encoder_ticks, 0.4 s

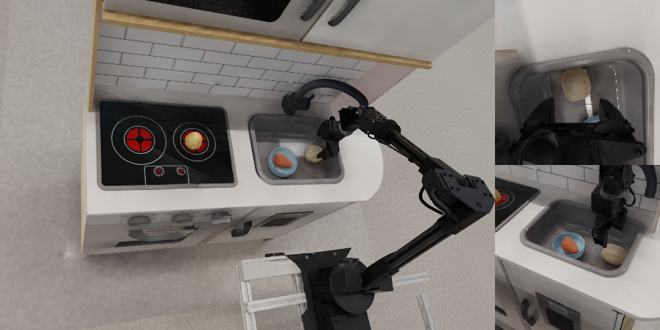R joints -10 17 20 0 52 -89, 323 -44 16, 2 -2 -100, -98 18 -2, 55. Camera 2 501 700, 33 -42 -84, -16 -91 39
1937,2242,2273,2044,2641,1041,55

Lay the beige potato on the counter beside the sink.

1906,2281,2256,2058,2635,942,56
